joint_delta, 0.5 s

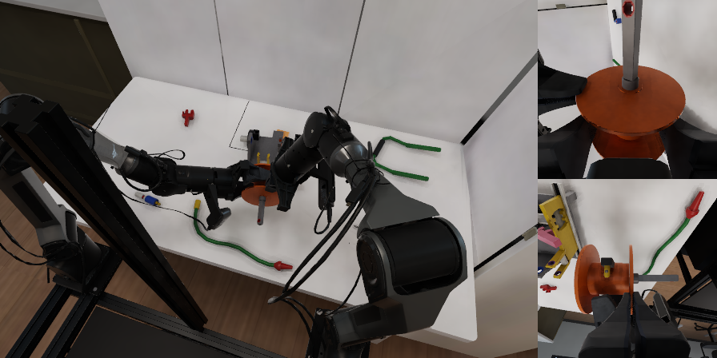R joints 30 84 -61 25 59 96, 225 -86 201, -1 43 -90, -97 -21 -8, 3. L joints -50 98 -37 15 -36 96, 254 -50 160, 46 -80 -39, -1 44 -90, 69. Camera -159 -195 799, 55 16 -82, 29 -96 0

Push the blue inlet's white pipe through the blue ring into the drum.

R500501500499500501497 L515424563525512480499
